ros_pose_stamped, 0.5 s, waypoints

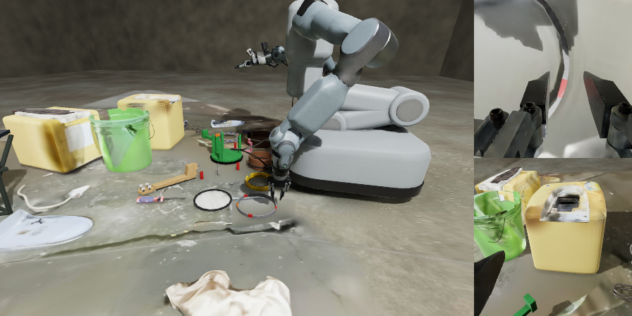R 420 -336 513, 93 25 -28, 25 -97 -3, 101. L 66 408 48, 5 -26 -96, -98 -19 0, 28. Camera 43 1275 603, 20 -89 -40, -98 -22 0
right_pose: {position: {x: 0.4196, y: -0.3359, z: 0.5126}, orientation: {x: -0.795, y: -0.095, z: -0.592, w: 0.088}}
right_gripper: {position: 0.1014}
left_pose: {position: {x: 0.0656, y: 0.4077, z: 0.0480}, orientation: {x: 0.763, y: -0.632, z: 0.102, w: 0.085}}
left_gripper: {position: 0.0277}

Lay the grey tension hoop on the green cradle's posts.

left_pose: {position: {x: 0.0669, y: 0.3983, z: 0.0143}, orientation: {x: 0.763, y: -0.632, z: 0.102, w: 0.084}}
left_gripper: {position: 0.0239}
